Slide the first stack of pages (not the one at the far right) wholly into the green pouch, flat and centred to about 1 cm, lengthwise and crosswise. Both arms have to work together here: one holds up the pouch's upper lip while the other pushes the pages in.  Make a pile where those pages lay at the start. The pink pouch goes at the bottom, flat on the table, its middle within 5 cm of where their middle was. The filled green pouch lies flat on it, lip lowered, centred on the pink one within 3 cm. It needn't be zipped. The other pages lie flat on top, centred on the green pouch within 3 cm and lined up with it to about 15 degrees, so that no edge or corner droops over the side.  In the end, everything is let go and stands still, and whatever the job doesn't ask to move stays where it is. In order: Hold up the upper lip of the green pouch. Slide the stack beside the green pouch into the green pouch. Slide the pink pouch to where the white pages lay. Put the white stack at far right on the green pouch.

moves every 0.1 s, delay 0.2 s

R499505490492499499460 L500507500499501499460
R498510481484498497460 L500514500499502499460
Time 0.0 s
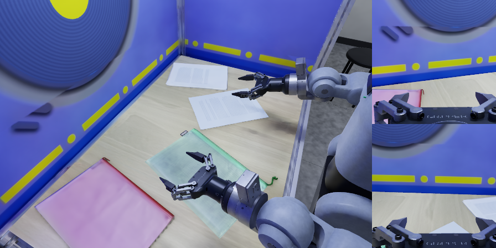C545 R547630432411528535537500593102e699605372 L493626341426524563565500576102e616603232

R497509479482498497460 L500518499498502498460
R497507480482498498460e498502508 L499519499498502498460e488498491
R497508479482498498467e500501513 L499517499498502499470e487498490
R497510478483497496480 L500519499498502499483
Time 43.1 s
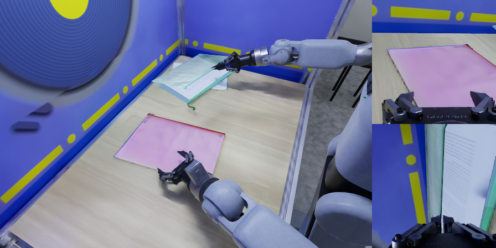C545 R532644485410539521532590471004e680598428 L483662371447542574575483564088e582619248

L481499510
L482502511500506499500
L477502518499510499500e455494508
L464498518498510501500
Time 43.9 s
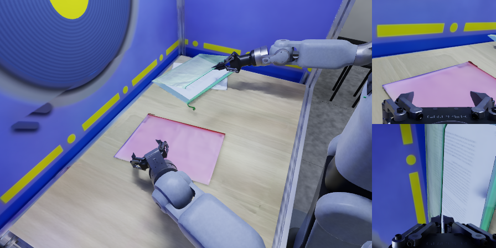C545 R532644485410539521532590471004e680598428 L466661384464542583587482546088e555616256

L474505507496511500500
L476509510494516499500
L464504508494516499500
L464505507494516499500
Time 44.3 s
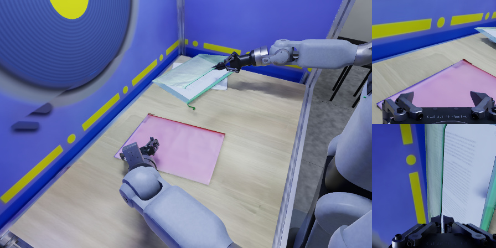C545 R532644485410539521532590471004e680598428 L456660390482546587594484528088e537609265

L476518503495509499500
L486526501497502499500
L501528498497500498500
L503515499
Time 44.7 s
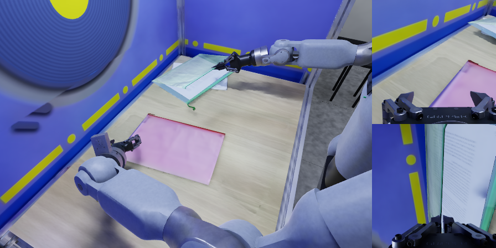C545 R532644485410539521532590471004e680598428 L447664393495550586598485514088e522600278

L509505498
L518504496
L525501496501499501500
L529499496502498501500
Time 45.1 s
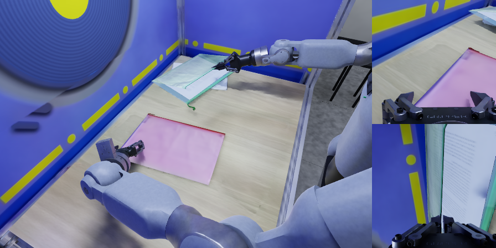C545 R532644485410539521532590471004e680598428 L451668393495552585597484515088e525602277

L534500497502498500500
L533500497501498500500
L533501496501498500500
L533501496501498500500
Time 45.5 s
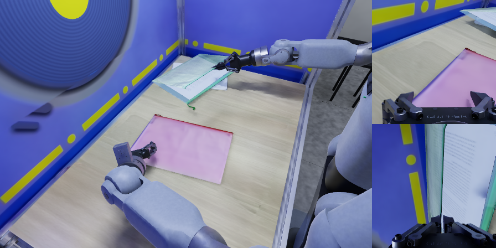C545 R532644485410539521532590471004e680598428 L462667391491549586597484519088e534608267

L534502495501497500500
L534503495
L534503495500498499500
L533504495500497499500
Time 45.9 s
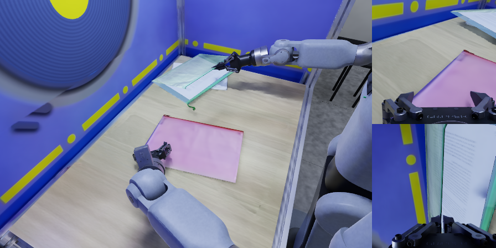C545 R532644485410539521532590471004e680598428 L475667390488547587596484522088e543612258

L523504497
L520504497500499500500
L520504496500498500500
L522504497
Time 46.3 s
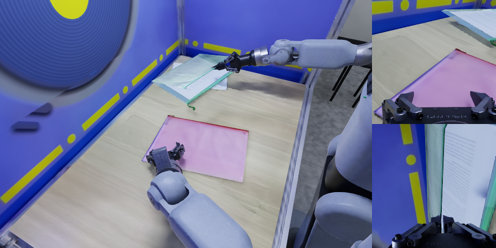C545 R532644485410539521532590471004e680598428 L483667389484546587595484525088e551614253

L514504498
L511504497500499499500
L511504497
L512504498
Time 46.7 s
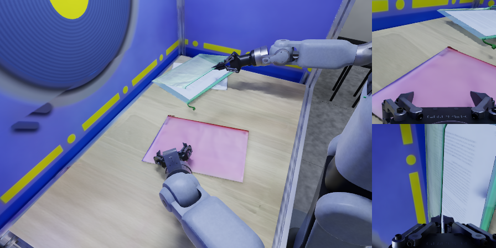C545 R532644485410539521532590471004e680598428 L489667388483546587595484527088e555615250

L511504498500499500500
L510504498
L510504498
L509504498499499499500
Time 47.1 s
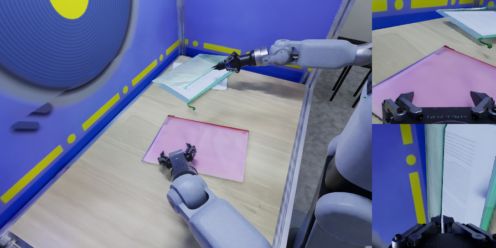C545 R532644485410539521532590471004e680598428 L493667388482545588595484528088e558615249

L507504498
L505504498
L502504498
L501504498
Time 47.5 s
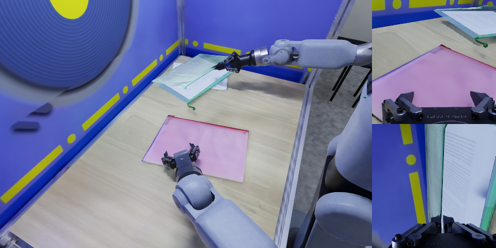C545 R532644485410539521532590471004e680598428 L495667387481545587595484528088e561615247

L501504498
L501504498
L501504499
L501504499
L501504499
L501503499
L501503499
L501503499
L501503499
L501503499
L501503499
L501503499
L501494486501494500500
L501485474501489500500
L503485468501489499500
L501486468502491500500
L499488476502494501500
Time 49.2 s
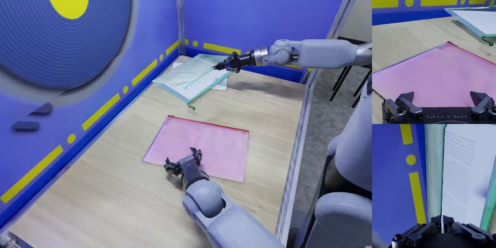C545 R532644485410539521532590471004e680598428 L496666378472546584590482540088e568614242

L498496485501496501500
L497502490502497501500
L499504497
L499503505
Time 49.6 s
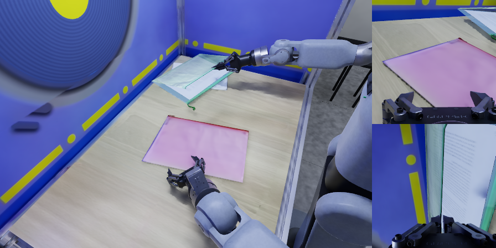C545 R532644485410539521532590471004e680598428 L497667369466546582587482546088e575613236

L504499513
L509498516
L521498519500503500500
L529498522500505500500
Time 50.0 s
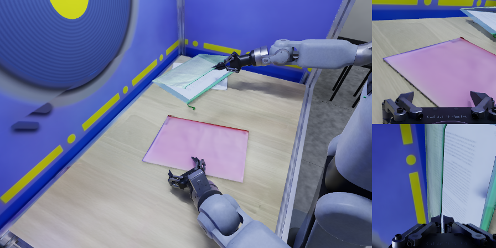C545 R532644485410539521532590471004e680598428 L498668371465545582586482547088e577613237

L532498523501506500500
L533498523501506500500
L532498522501506500500
L533498523501507499500
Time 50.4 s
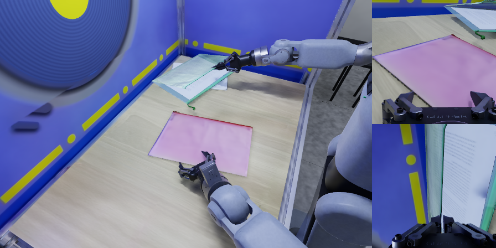C545 R532644485410539521532590471004e680598428 L509668379470546584589483541088e578615239

L500500500500500500500
L500500500500500500500
L492501496498500503500
L503500504
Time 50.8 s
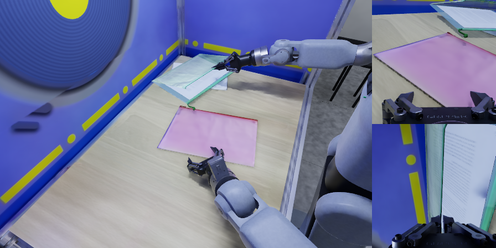C545 R532644485410539521532590471004e680598428 L511668380471546584590483540088e579615240

L501500502
hold
L501500502
hold
hold
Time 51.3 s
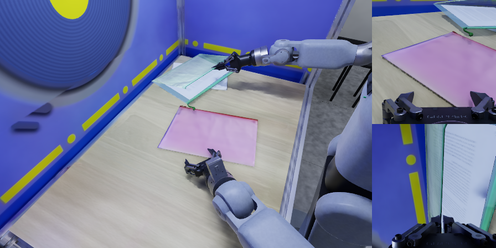C545 R532644485410539521532590471004e680598428 L512668381472546584590484539088e578615240

hold
L505497503501499500500
L510495506502499500500
L521496510
L525497513501502500500
L526497516501504499500
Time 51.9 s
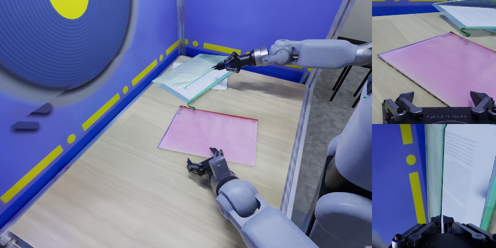C545 R532644485410539521532590471004e680598428 L515668382471546584590484540088e580615240

L521497516501505500500
L520497517501506500500
L519497516501506500500
L518497516501505501500
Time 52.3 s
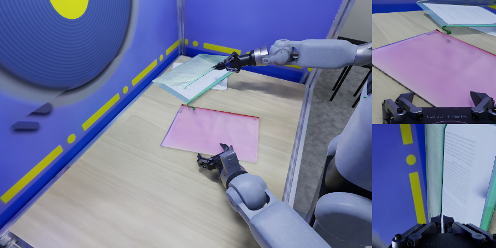C545 R532644485410539521532590471004e680598428 L526668389477545586593483534088e581617242

L518497516501505501500
L519497517500506500500
L518497516500506500500
L518497516501505500500
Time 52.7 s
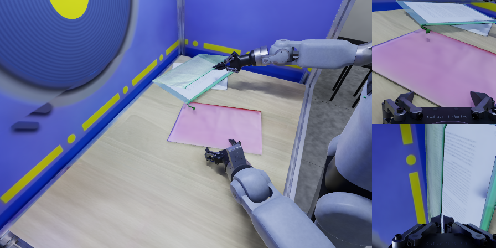C545 R532644485410539521532590471004e680598428 L534668395484546588595483526088e580618245

L518497516501505500500
L519497517501506501500
L518497516501506501500
L518496516501505500500
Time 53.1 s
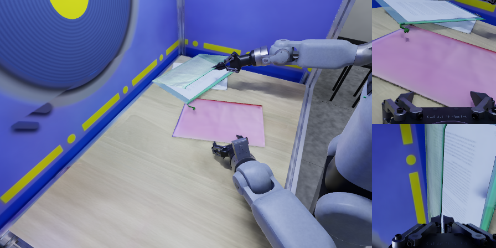C545 R532644485410539521532590471004e680598428 L541668400491546589597483519088e578619248

L517496516501505500500
L518496517501506500500
L517497517501506501500
L517496517501505501500
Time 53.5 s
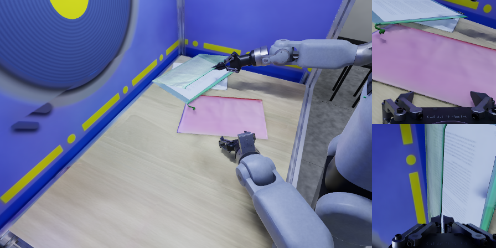C545 R532644485410539521532590471004e680598428 L550668406498545589598482511088e576621252

L518496516501505500500
L507488505501504502500e485498500
L495480495501503504500e482494490
L482461490504501510500
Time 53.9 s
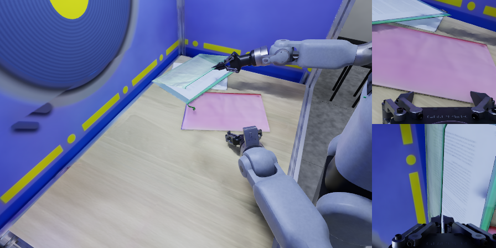C545 R532644485410539521532590471004e680598428 L559668411506546589598482503088e573621255

L479446491507501513500
L485461495505501508500
L493481501503500503500
L497491503
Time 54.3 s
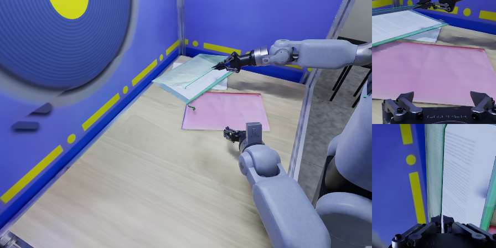C545 R532644485410539521532590471004e680598428 L553657407502544590600494500088e569619250

L497492503
L497492503
L497491503
L497493502
L497496501
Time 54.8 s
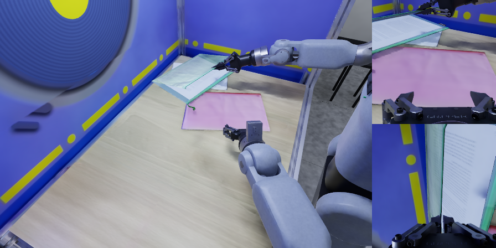C545 R532644485410539521532590471004e680598428 L553655407502543590600495500088e568618249

L498498501
hold
hold
hold
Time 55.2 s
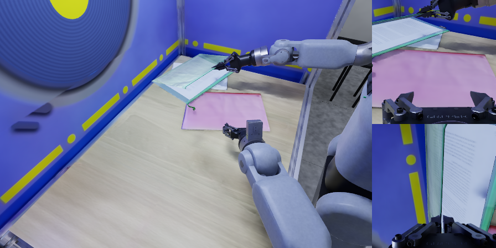C545 R532644485410539521532590471004e681598427 L552654407502542591600495500088e568617248

hold
R507500488500501499496 L489495490501498500500
R513500475500503499496 L478491480501495501500
R515501467500503500496 L474492474500494502500
R510499477 L486494484501497500500
R510499477499502500496e513503483 L485494484501497500500
R513498475500504500496e516503478 L480493479500495501500
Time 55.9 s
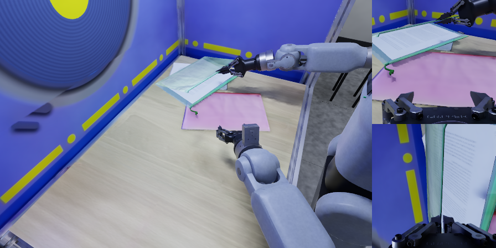C545 R537645475411539524531590469004e687598423 L543650400495540591600497507088e568615242

R515501466499504500496 L475492475500494502500
R510500477 L485494484501497501500
R509498478500502501496 L485495482500496500500
R513498475501504501496 L481494477500495500500
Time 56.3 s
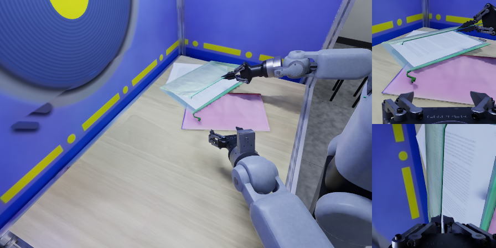C545 R542645465413540528530589467004e693598415 L534647392488539591599499513088e569611235

R515502466499504500496 L477493473501494501500e500484478
R510501476 L485496482501496501500
R510500476500502501496 L487497481500494500500
R513499474501504500496 L483494475501491500500
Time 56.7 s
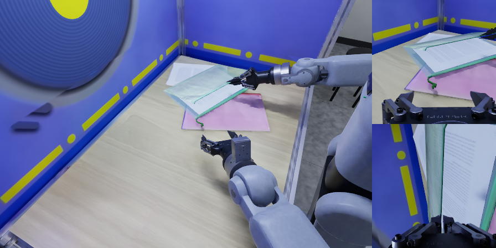C545 R547645455414540533528590466004e698597408 L526644384481538590598500521088e570606229

R515503464499503500496 L480493471501490500500
R509500475e509499479 L488496481500494500500
R511502477499503500496e509500478 L488496481500494500500
R514500475500504500496 L483495475501491500500
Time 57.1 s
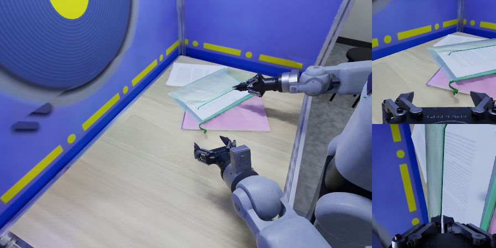C545 R552645447416539537526590466004e702596402 L519642375471537588595500532088e574603224

R515501465499504500496 L480495470501490500500
R510501476 L489497481501494500500
R508502478499502500496 L488497481500493500500
R510502481500503500496 L486496478500492500500
